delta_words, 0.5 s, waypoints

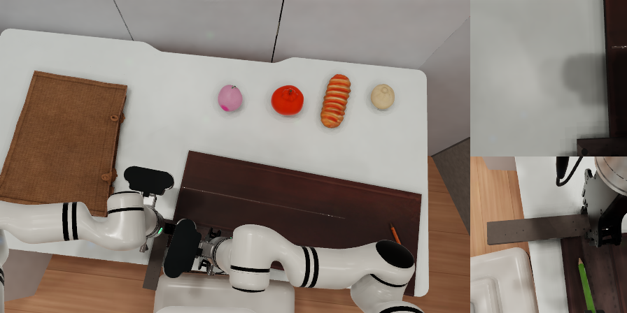R -68 888 11, -26 96 7, 28 1 96, 7. L -177 948 58, 0 100 0, 98 0 -19, 32. Camera 971, 0 97 24, 100 0 0

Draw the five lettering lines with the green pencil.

R down 1 away 2 tipaway 0 close 7 L right 0 tipaway 0 close 32
